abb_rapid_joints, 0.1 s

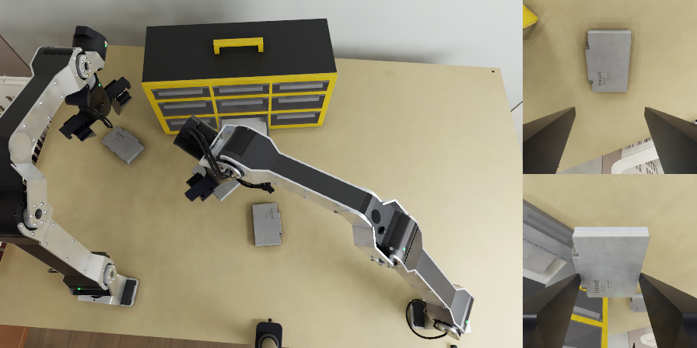R joints 67 134 131 -63 6 16, 243 141 110, 26 30 -92, -75 66 0, 59. L joints 5 99 81 -63 -12 -52, 348 402 117, 15 22 -96, -82 57 0, 67. Camera -45 22 794, 40 3 -92, 7 -100 0
T_ROB_R: MoveAbsJ [66.8,133.9,130.9,-63.3,6.2,15.6], vmax, fine, tool0;
T_ROB_R: g_MoveTo 59.4;
T_ROB_L: MoveAbsJ [5.3,98.9,81.1,-62.8,-11.6,-51.8], vmax, fine, tool0;
T_ROB_L: g_MoveTo 67.3;

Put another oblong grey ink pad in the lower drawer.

T_ROB_R: MoveAbsJ [66.1,134.2,132.5,-64.3,7.4,18.1], vmax, fine, tool0;
T_ROB_R: g_MoveTo 52.9;
T_ROB_L: g_MoveTo 67.4;
